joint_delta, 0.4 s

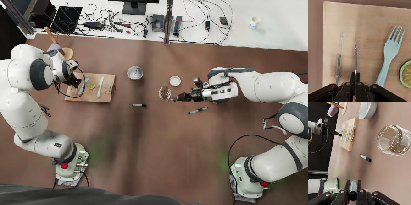R joints 25 11 12 -140 107 133 -73, 362 -76 165, -2 89 -45, 23 -44 -87, 14. L joints -12 17 21 -140 -15 155 17, 468 632 38, 0 0 -100, 11 -99 0, 3. Camera -146 23 1168, 43 3 -90, 8 -100 1

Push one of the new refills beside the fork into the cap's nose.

R500500500500500500500486 L464429496443552520507497
